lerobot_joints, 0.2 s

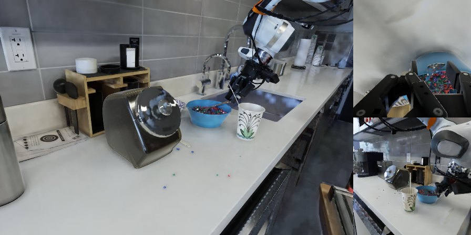R joints -21 21 -31 -111 49 119 -121, 475 -385 83, 38 33 -87, -66 76 0, 45. Camera 327 482 342, 38 -84 -39, -90 -43 7
{"j1.pos": -20.8, "j2.pos": 21.4, "j3.pos": -30.7, "j4.pos": -111.5, "j5.pos": 49.1, "j6.pos": 119.2, "j7.pos": -120.6, "grip.pos": 52}

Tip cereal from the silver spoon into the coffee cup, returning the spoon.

{"j1.pos": -20.7, "j2.pos": 19.4, "j3.pos": -31.7, "j4.pos": -111.4, "j5.pos": 47.1, "j6.pos": 117.6, "j7.pos": -119.1, "grip.pos": 52}
